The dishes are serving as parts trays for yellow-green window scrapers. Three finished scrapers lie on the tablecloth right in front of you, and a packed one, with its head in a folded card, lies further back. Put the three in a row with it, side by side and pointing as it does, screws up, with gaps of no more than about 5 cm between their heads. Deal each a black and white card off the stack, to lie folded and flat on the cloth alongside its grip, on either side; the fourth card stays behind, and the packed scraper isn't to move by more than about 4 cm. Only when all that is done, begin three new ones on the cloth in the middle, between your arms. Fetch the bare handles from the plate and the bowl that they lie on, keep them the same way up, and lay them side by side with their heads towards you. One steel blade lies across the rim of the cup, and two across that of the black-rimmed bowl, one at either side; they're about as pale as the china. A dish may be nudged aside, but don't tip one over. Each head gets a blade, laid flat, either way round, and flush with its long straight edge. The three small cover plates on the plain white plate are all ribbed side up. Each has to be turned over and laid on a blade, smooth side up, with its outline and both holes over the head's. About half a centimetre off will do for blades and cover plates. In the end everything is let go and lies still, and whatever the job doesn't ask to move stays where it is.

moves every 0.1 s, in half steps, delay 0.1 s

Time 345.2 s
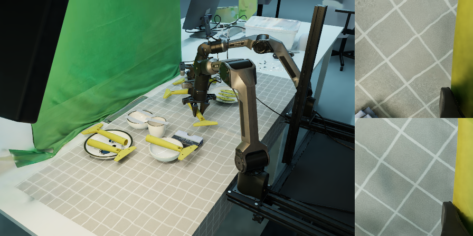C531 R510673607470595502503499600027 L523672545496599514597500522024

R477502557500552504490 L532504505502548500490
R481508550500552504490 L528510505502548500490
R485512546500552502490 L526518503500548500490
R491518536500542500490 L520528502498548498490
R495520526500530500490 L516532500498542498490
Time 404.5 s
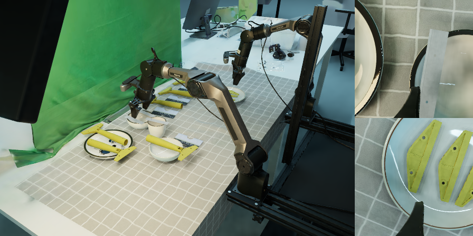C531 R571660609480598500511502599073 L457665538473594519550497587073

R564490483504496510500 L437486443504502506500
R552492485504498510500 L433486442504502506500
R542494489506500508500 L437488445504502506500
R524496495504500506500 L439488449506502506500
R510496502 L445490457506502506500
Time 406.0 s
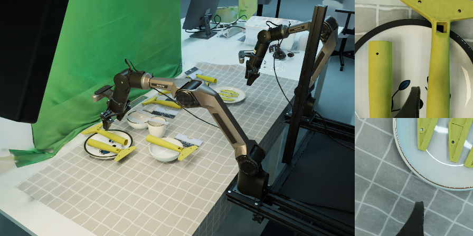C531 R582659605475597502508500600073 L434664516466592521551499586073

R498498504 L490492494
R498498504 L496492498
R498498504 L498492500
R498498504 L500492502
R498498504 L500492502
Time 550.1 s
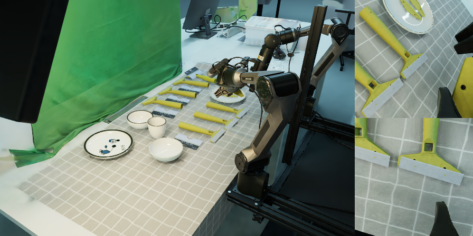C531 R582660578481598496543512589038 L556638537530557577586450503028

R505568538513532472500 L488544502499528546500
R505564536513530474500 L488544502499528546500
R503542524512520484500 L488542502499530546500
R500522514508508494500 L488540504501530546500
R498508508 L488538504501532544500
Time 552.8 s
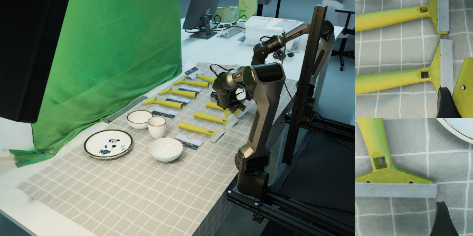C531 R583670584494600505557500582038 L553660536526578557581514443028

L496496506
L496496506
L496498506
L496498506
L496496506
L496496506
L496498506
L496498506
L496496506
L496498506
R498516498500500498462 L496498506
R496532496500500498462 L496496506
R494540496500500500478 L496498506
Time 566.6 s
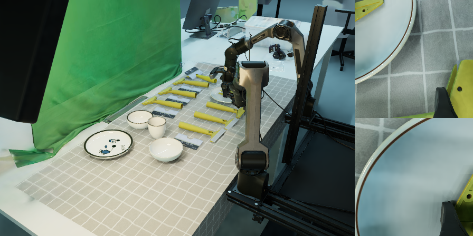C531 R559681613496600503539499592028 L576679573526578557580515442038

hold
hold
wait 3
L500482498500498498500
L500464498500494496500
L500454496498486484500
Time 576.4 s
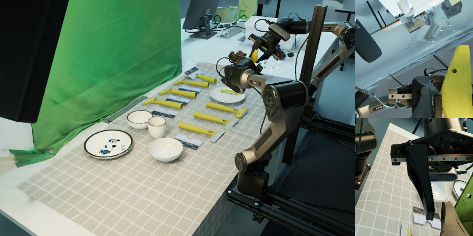C531 R571603535437531429424453546028 L570607538543513589423453544056

R500484498 L506500520
R502484498 L506496520
R502484498 L504498516
R502484496 L500502510
R502484496 L498504508
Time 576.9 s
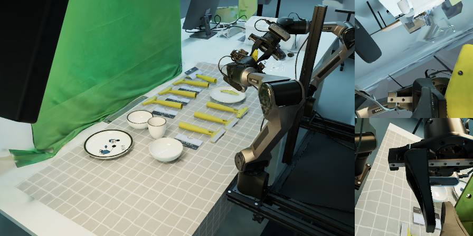C531 R571603535437531429424453546028 L571606540543513589423453544056

R502484498 L498504506
R500484498 L498504506
R500486498 L498504506
R502484496 L498504506
R502484498 L498504506
R500484498 L498504506
R500484498 L498504506
R502484498 L498504506
R502484498 L498502504
R502484496
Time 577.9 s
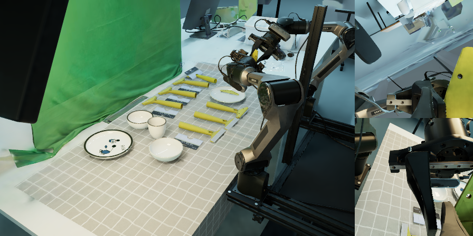C531 R571603535437531429424453546028 L571607541542514589423453544056

R502484496
R502484498
R500484498
R500486498
R502486498
R502484498 L500506502
R502484496 L498512502
R502484496 L498514502502500498500
R500484498 L500516502
R500486498 L502516500
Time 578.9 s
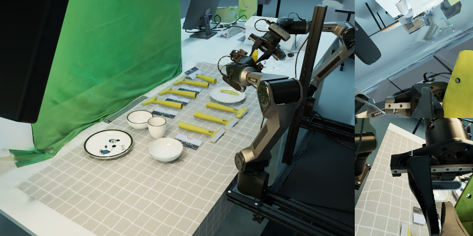C531 R571603535437531429424453546028 L571608542542513590424451542056

R500484498 L502512498
R502484498 L502510496
R500484498 L504510496
R502484498 L506510496
R502484498 L504510496
R502484498 L504510496
R502484496 L504510496
R502484496 L504510496
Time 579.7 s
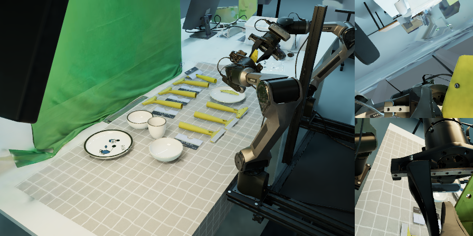C531 R571602535437531429425453546028 L571608542542512590423451542056

R500488498 L504510496
R500490498 L504510496
R502490498 L504510496
R502490498 L504506496
R502490498 L504502498
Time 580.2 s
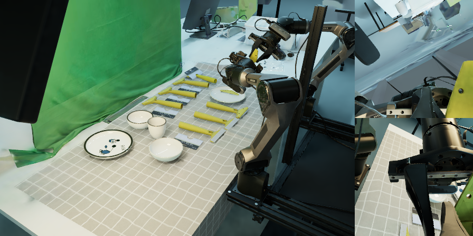C531 R571602535437531429425452546028 L571609542542513590423452543056

R502490498 L502500498
R502490498
R502490498
R502490498
R500490496
R500492498
R500494498
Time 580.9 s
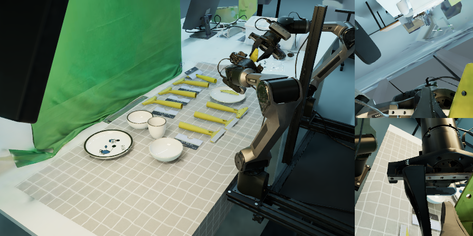C531 R571601535437531428425452545028 L571609542543513590423452543056

R500496500
R500496498
R500496498
R500496498
R500496500
R500496500
R500496500
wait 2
L500496498500500502500
L498490496500498504500
L498490496
L498488496
L496486498
L496486500504498504500
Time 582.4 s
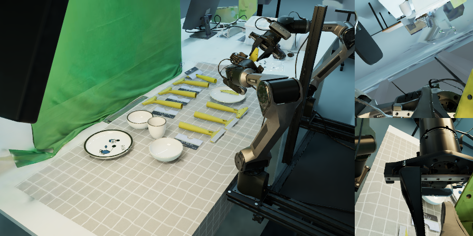C531 R571601535437530428425452545028 L572610541543514589424453545056

L494486500504498504500
L496486500504498504500
L496486500504498504500
L496486500504498504500
L496486500504498504500
L496486500504498504500
L496488500
L496492500
L496496500
L496498500
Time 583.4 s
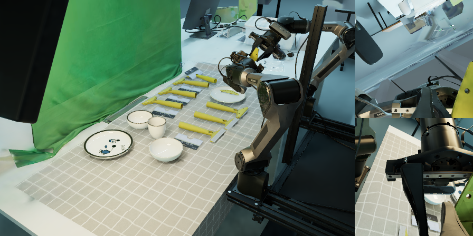C531 R571601535437530428425452545028 L571608541543514589424452544056

L496498500
hold
hold
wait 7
L500500502500500500465
L502500500500500500465
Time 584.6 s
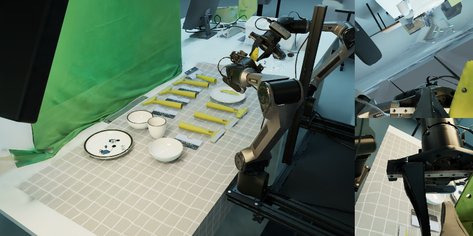C531 R571601535437530428425452545028 L571608541542514590424451543043

L502500500500500500479
hold
hold
hold
L502502500500500498506
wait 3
L502502500500500498514
L502502500500500498513
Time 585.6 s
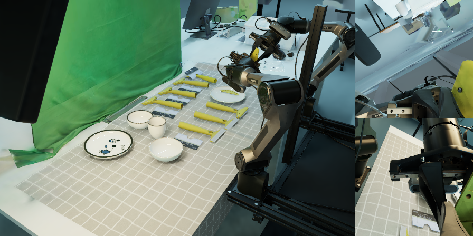C531 R571601535438530428425452545028 L571607541541513590424451542034

L502502500500502500508
L500504500
L500504500
L502504500
L504502500
L506498502
L504498502
L504498502
L502498502
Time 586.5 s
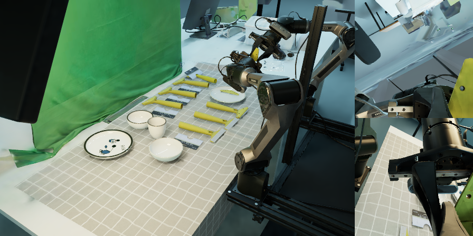C531 R571601535438530428425452545028 L571607541542513590424452543038

L500500502
L500500502500500500483
L500498502500500500483
L500498502500500500491
L500500502500500500495
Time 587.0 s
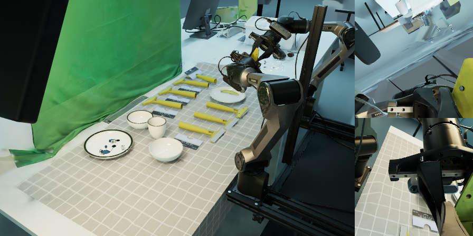C531 R571601535438530428424452545028 L571607541542513590424451542027

L500500502500500500495
L500500502500500500495
L500500502500500500505
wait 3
R500500500500500500514
R500500500500500500510
R500500500500500500505
hold
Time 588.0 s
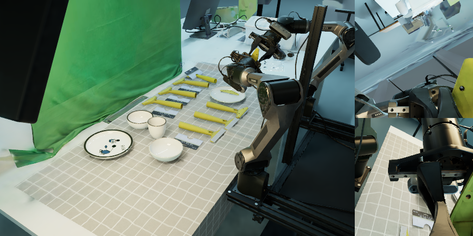C531 R571601535438530428424452545039 L571607541542513590424451542027

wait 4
R512494516500504500500
R525486529502506500500
R531492545504518494500 L492506492500500506500
R535502553506530486500 L482512482502500512500
R527520559506538478500 L479520476507500526500
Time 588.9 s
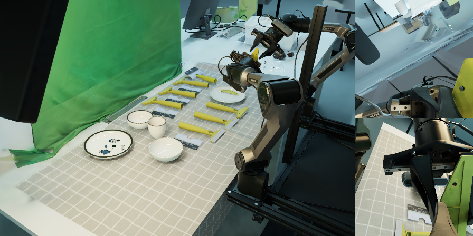C531 R574599541431532434429452552039 L569607541540513591424450541027

R519534562503540472500 L485526472511500540500
R511542562501538468500 L491530474511502548500
R507548560497538466500 L492532478511502550500
R505552560495536464500 L488536482509502552500
R505554560493536464500 L486538484509502552500
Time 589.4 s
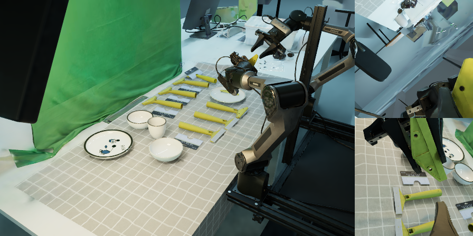C531 R576605554424546454437466570039 L567612538537517591442428537027

R503556558493536462500 L486540486507504554500
R503558556491534462500 L488542488507504554500
R501558558489534460500 L488542488505506554500
R497560562489534460500 L488544490505506552500
R499560560489532460500 L490544490503508552500
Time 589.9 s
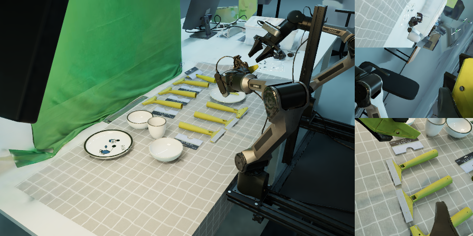C531 R575615565428562469450485585039 L565618537534524591472410534027

R499558560489532460500 L490546490503510552500
R499556560489532460500 L490548492501512552500
R499556560491532460500 L492550492501514552500
R499556560491532460500 L490554494499514550500
R499558560493532460500 L490556494499514550500
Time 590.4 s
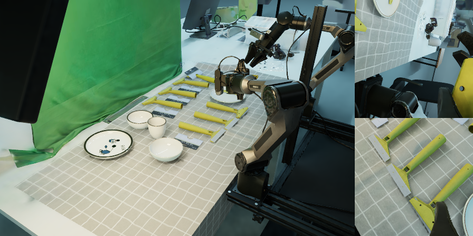C531 R574626577440577478468503595039 L564625536532532589507405531027

R501558562493534458500 L490556496499516550500
R501558562495534458500 L490556496499516550500
R501556564497534460500 L492556496499518550500
R501558564497534460500 L492556494497520550500
R501558564499534460500 L494554494497522548500
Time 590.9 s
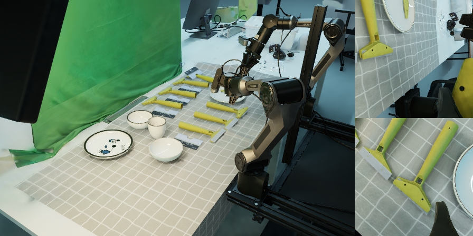C531 R572639591461591486496514599039 L561635536530542586544414527027

R503558564501534460500 L496556494497522548500
R503560566503534462500 L498554496497524548500
R503560566505534462500 L496556496497524546500
R504560568507534462500 L496554494495526546500
R504560570509534462500 L496554494497528546500
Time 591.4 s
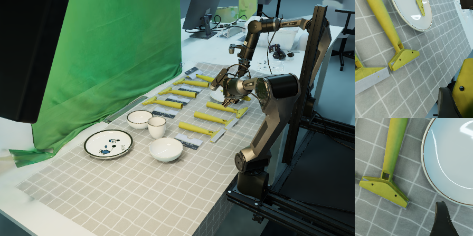C531 R571651603481598492521512597039 L561642537529550582569430519027

R504560572513534464500 L496552494497528544500
R504560572515534464500 L496550496497530544500
R505540550511522474500 L498538494497520530500
R505534544511520478500 L498536496497522532500
R503534544514518480500 L496538498499524534500
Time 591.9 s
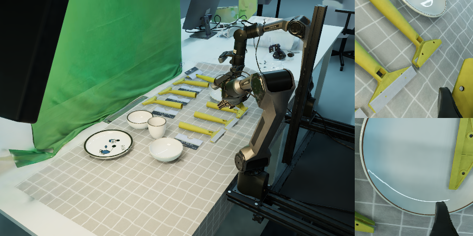C531 R570663616502600501543498590039 L560651536529559575587451505027

R505524532510514484500 L496542498499530540500
R506512520508508490500 L494542498499532542500
R506502510504502494500 L494542498499532542500
R506498506 L494542500499534542500
R506500504 L494540500499534540500
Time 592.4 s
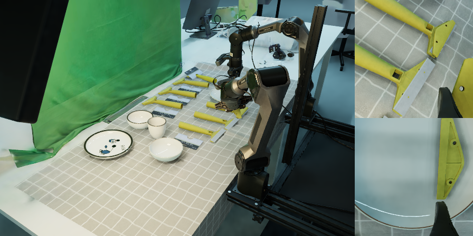C531 R570665618506600504548494588039 L559659536528567569596473487027

R508500504 L494540500499536540500
R508500504 L494540500501536538500
R508500504 L494540500501536538500
R508500504 L496528498501526526500
R508500504 L496524498499524524500
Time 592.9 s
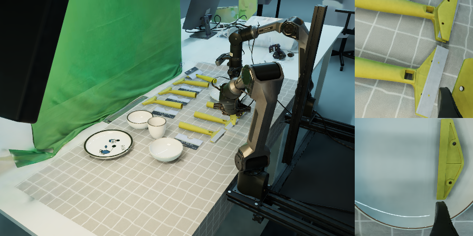C531 R570665619506600504547494588039 L558667537527573563593496464027

R506500504 L496522498498522522500
R504500502 L496524498498522522500
L498518498500518518500
L498516498500516516500
L498518498500518516500
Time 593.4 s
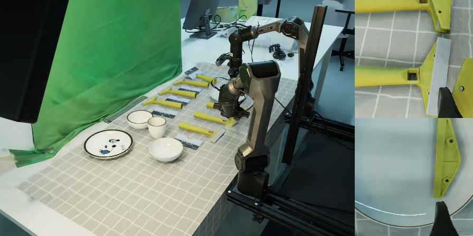C531 R570665619508600505547492588039 L558670537526576559588507453027

L496520500498518516500
L496520498498518518500
L498512498498512512500
L498508498500508508500
L498504498500504504500
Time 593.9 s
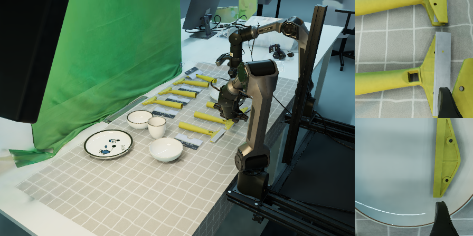C531 R571665619508600505547492588039 L557673537525578557582513445027

L500504496
hold
hold
hold
hold
hold
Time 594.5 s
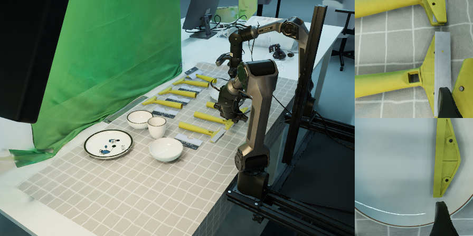C531 R571665619508600505547492588039 L557673537525579557581515444027

hold
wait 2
R494518504 L504502518
R488538508 L507500538498502500500
R486552508502498500500 L507502554
R486554508 L505500556
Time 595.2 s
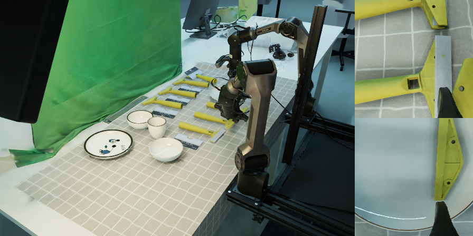C531 R569670620509599504547492588039 L559674542526579555581513443027

R490550506 L503502548
R494542504 L503502540
R496534502 L501508528
R498528500 L498512518
R500526500 L496514512
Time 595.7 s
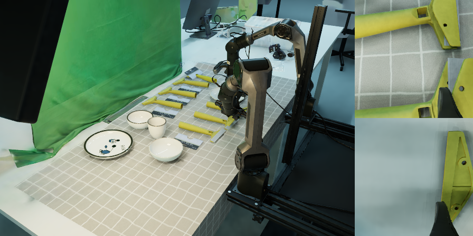C531 R568677620509599505546491588039 L560677547526580554581512443027

R500526500 L498512512
R502520500 L498508510
R502520500 L498508508
R502520500 L498512506
R502518500 L500510504
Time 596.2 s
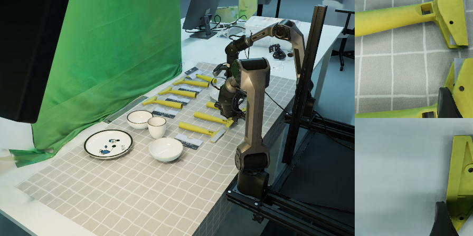C531 R568680621509599505546491588039 L559679549525579555581514443027

R502514498 L500506502
R502510498 L500504500
R502508498 L500504500
R502508498 L500504498
R502508498
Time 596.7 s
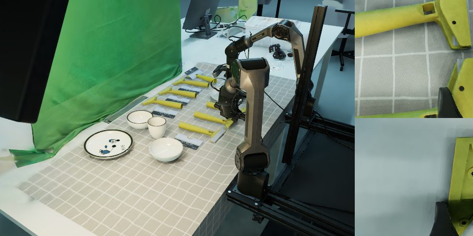C531 R568680621509599505546491588039 L559679549525579556581514443027

R502506500
R502506498
R502504498
R502504498
R502504498
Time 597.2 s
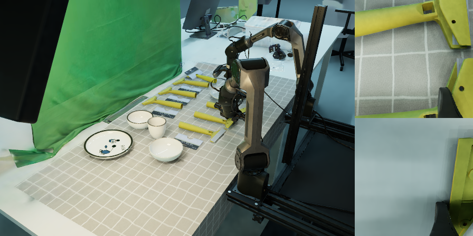C531 R568681621509599506546491588039 L559680549525579556581514443027

R502504498
R502504498
R502504498
hold
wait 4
R502502500500500500483
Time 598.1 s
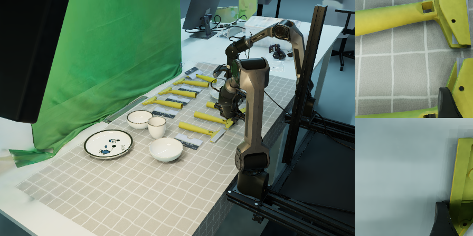C531 R568681621508599506546491588039 L559680549525579555581514443027

R502502500500500500483
R502502498500500500492
R502502498500500498493
R502502498500500498493
R502500500500500498494
R502500500498500498504
R502502500498500498490
hold
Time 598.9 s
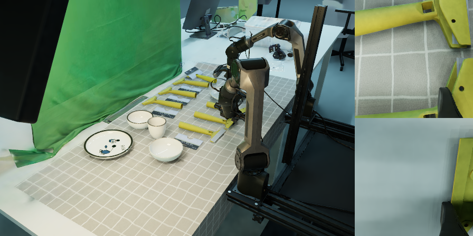C531 R568681621508599506546491588028 L559680549525579555581514443027

R502500498500500498504
L500500500500500500514
L500500500500500500511
L500500500500500500506
hold
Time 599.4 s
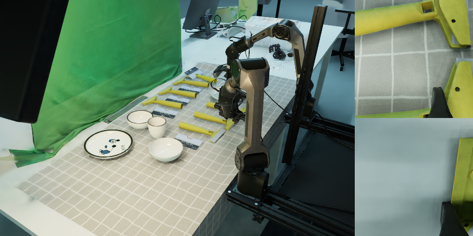C531 R568681621508599506546491588028 L559680549525579555581514443038

hold
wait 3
R500500500500500500490 L500482500500498498500
R500500500500500500504 L500464500500496496500
L500448500502484484500
L502436502503478474500
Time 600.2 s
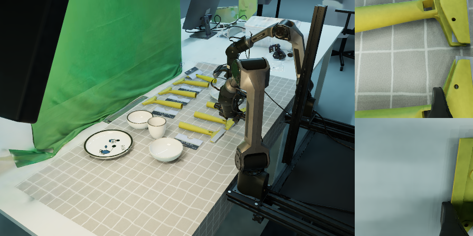C531 R568681621508599506546491588028 L559678548525580555583511445038

R500480500 L500432504505470466500
R500460500 L498432502503468462500
R498440494494510510500 L498432500503466460500
R494422490491520522500 L500434496503466460500
R482408480489528534500 L500434494503466460500
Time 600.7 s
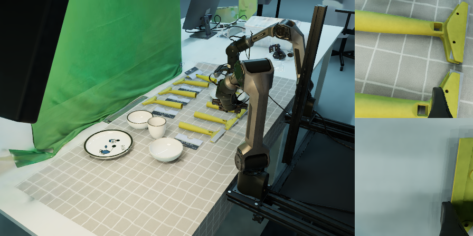C531 R569677619508600503549494587028 L558666548530572563594491466038

R477406471485530540490 L498436492501468458500
R479410458481528540490 L498436490501468458500
R481414450479528540504 L498436490501470458500
R481414442477526541500 L500436490501470458500
R481412438475524541500 L500436488501472456500
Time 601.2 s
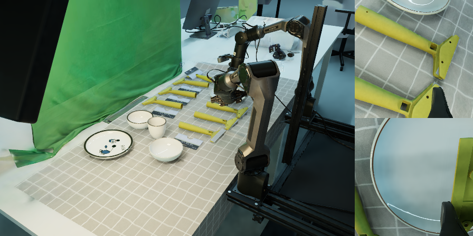C531 R566661610480597490564521574028 L557653547533562571592463490038

R481410434473522541500 L498436488501472456500
R480410432473520541500 L498436488503472456500
R478408428471518541500 L498434488503474454500
R478408426471516541500 L498434486503474454500
R478408424469514541500 L498432486503476454500
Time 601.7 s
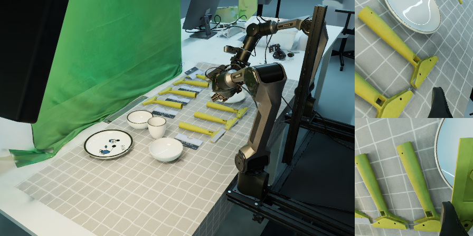C531 R563648597458588477566547559028 L555643545534553578579439506038

R478406424469514541500 L498432486503476454500
R478404422467510539500 L498432486503478454500
R480402420465508539500 L498430486503480454500
R480402418463504539500 L498430484503480452500
R482402416463502537500 L496426484503482452500
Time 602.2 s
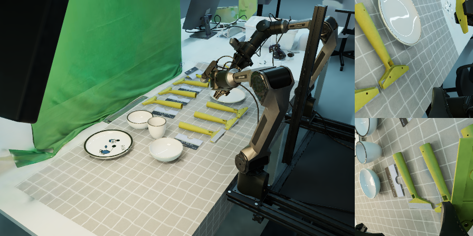C531 R559633581436566461555575536028 L553630542535540585550416519038

R482402416463498535500 L496422486505482452500
R484400416461496535500 L496420486505484454500
R486400416459494533500 L496416486507486454500
R488400416459492531500 L496416486507488454500
R490402418459488529500 L496414486507488452500
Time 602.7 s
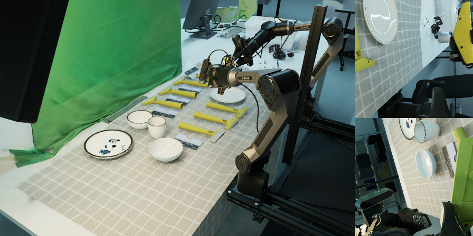C531 R555620566427543446541590516028 L551619540535529589520405524038

R492402420457486527500 L496414484507490452500
R492402422457484525500 L496412484507492452500
R492404422457482523500 L498412482507494452500
R494414432460484519500 L500414482507496456500
R495420442464484517500 L500418482507498458500
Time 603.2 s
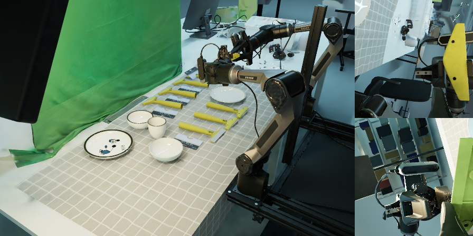C531 R552606549430515430531594489028 L548604538534515593481404522038

R499436464478490514500 L502440488505500474500
R502452482488494512500 L506460492506502488500
R504460492496498512500 L508474494506502498500
R504464494498498512500 L508480494
R504464496498498512500 L508480494
